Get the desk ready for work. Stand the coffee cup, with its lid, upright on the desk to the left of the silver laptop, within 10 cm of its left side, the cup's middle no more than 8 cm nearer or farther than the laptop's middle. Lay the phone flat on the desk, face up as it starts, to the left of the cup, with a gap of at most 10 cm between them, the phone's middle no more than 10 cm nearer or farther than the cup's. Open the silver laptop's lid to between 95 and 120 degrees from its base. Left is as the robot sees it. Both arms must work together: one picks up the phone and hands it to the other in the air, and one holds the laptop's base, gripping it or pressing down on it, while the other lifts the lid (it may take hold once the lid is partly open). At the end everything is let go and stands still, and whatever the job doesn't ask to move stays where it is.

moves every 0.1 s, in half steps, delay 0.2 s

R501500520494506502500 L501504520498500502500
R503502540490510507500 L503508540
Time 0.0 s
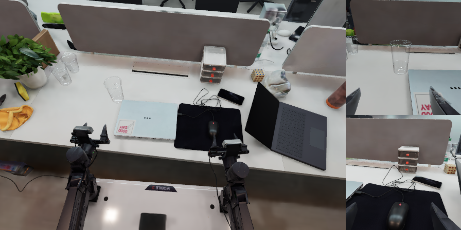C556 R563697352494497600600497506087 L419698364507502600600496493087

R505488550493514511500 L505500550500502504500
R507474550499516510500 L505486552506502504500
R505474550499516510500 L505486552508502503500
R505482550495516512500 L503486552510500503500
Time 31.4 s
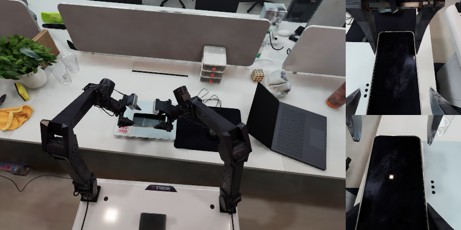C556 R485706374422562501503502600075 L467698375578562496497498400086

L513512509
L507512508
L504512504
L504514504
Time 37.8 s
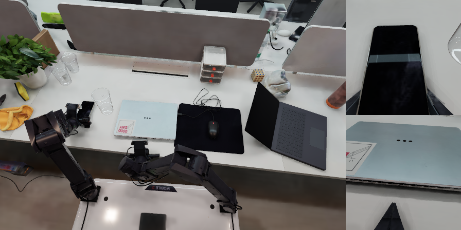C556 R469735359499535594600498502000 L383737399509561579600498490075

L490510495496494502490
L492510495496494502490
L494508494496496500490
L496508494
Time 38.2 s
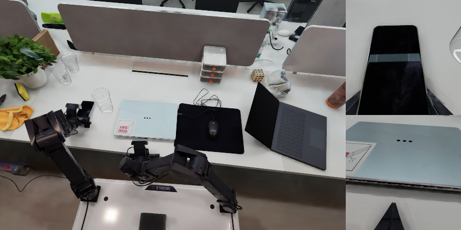C556 R469735359499535594600498502000 L382737400508561579600499491075

L496508494
L496508494496496500514
L496508494496496500512
L496508494496496500510
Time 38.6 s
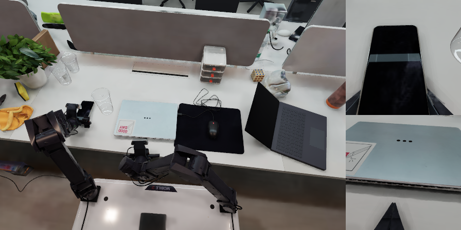C556 R469735359499535594600498502000 L382737400508561579600499491076

L500508494
L500506494
L500506494
L500508494
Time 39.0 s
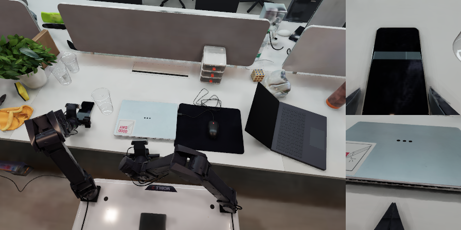C556 R469735359499535594600498502000 L381737400506561579600500492086

R499506512 L500484476
R500512526 L501460456498502498500
R500516534 L509442451500506498500
R498510526 L527438456510520499500
R493504516 L541446453514530499500
R493500511 L547454447512534499500
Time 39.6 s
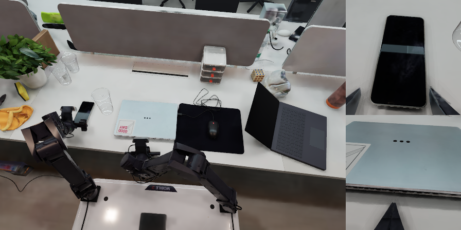C556 R471737363501535594600498500000 L379733390503566575600498497086

R492500507 L534462474512528501500
R493500509 L541466477514528501500
R495502512 L552466465516530501500
R493502512 L556462460516532499500
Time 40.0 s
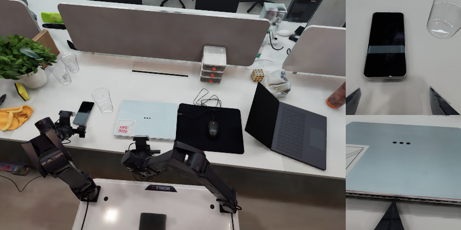C556 R471737365500535594600497501000 L385728379513565575599497485086

R493502511 L566468470516530499482
R493500511 L579476477518530499482
R493500512 L575478485518526499490
R493490514 L576482495518524499476
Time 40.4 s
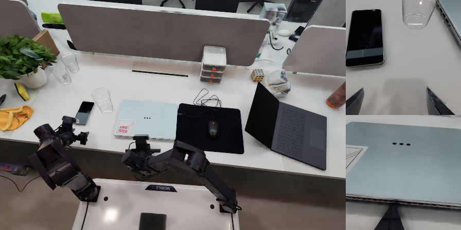C556 R471737366500534594600496501000 L393726371522564574597496475074

R493482514 L582484503518522499477
R493474516 L584488504516520499489
R493466518 L579488507516516499476
R493458522503502508500 L579490507516514499477
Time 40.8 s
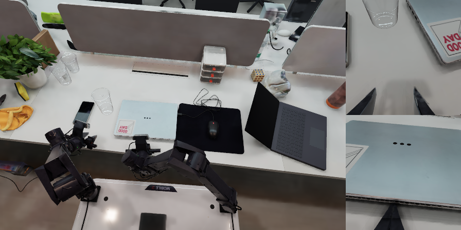C556 R471737366500535594600495502000 L407728367530561573593496464047

R494450524505504510500 L581490507516514497488
R494450524507504512500 L553484511516510497500
R496438528509504513500 L553482511516510497477
R498432530509506511500 L569484508516514499477
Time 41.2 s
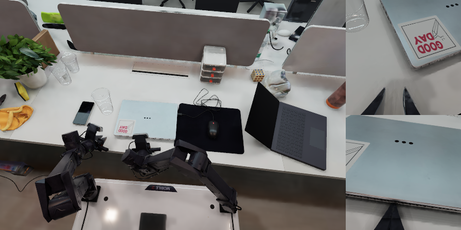C556 R470736367499539592600492505000 L421731365535560572591497459023

R500424532509508511500 L582488505516516497491
R502434530509508511500 L555484508514510495500
R504422538511508509500 L527476512514506495500
R507406548511508507500 L515474513514506497500
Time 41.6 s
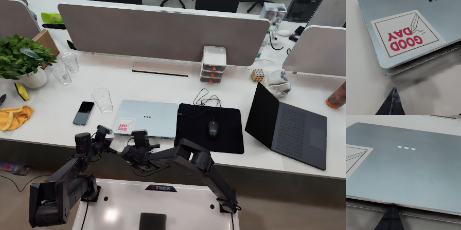C556 R469731368497539592600494506000 L432733364538559572589498455000

R508392558511508509500 L515476511512510497500
R510390559509508509500 L515476511512510497500
R509414548507506508500 L517474509512510497500
R508440532504504504500 L528474530514510495500
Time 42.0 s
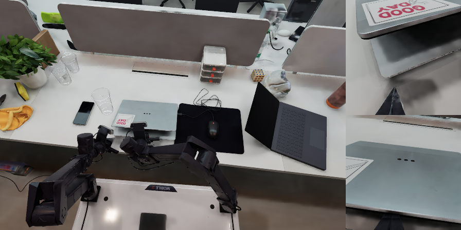C556 R469718375498538593600495504000 L431733364536559572590498456000

R508456524504504504500 L533484542510508495500
R507460522504504504500 L527488544508504497500
R505460522506504506500 L516486535508502499500
R505462520507504508500 L508494528508502499500
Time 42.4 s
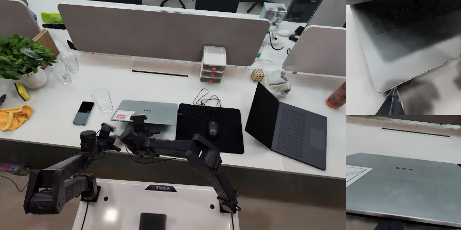C556 R470714378498538592600495504000 L436732370540556572588498453000

R505462518507504508500 L505502522
R505462518507504508500 L503502518
R505462518507504508500 L503502514
R505464516507504508500 L502506506
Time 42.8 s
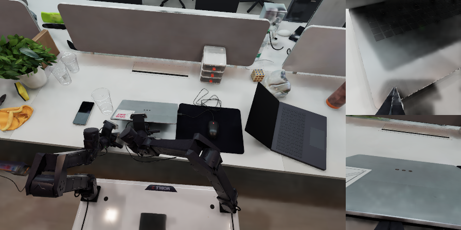C556 R470713379499538592600494504000 L437733373540555573588499452000

R505466516507504508500 L502512502
R505466514507504508500 L502518498
R505466514507504508500 L502518494
R505472512506504506500 L499518490492498501500
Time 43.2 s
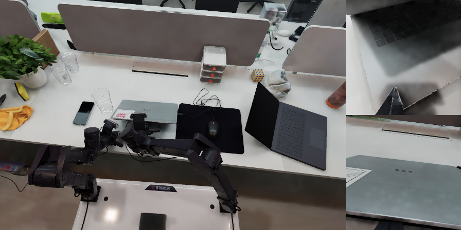C556 R470712379498538593600495504000 L437733375541551576588501452000

R502482506 L499518490492498501500
R502490502 L499518488492500503500
R502494500 L501518488492500503500
R502494500 L499518488490500503500
